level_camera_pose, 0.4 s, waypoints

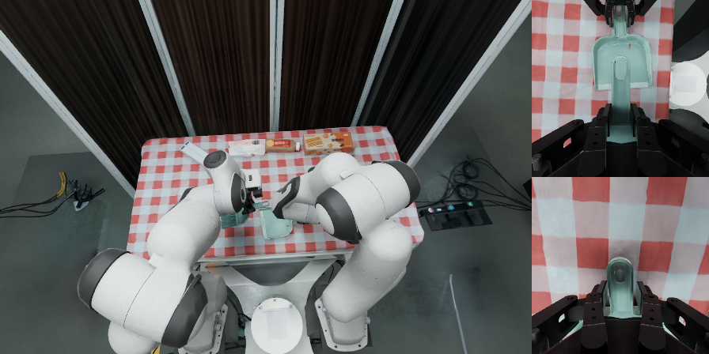R 124 1199 519, -10 99 -1, 10 0 -99, 33. L -65 1048 497, 26 97 3, 11 0 -99, 21. Camera 1236, -1 86 51, 100 1 0
R531800380490599499510500401033 L484762374526597503511500401021

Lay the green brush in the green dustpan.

R532794379489599498511499401060 L484762374526597503511500401000
